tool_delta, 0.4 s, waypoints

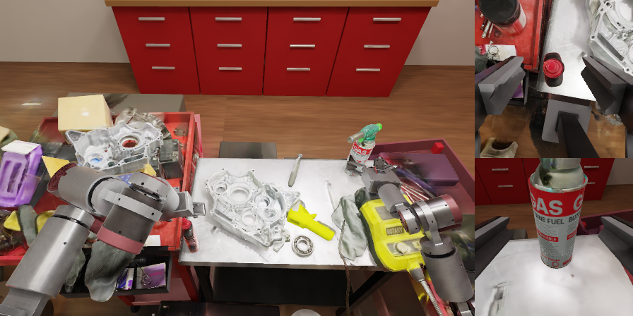R 429 725 632, 12 40 91, 99 -1 -13, 81. L -158 673 382, -5 93 37, 99 -1 15, 58. Camera 857, -1 75 66, 100 1 0

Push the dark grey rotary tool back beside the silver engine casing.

R499501494500500500501 L500500500500500500502
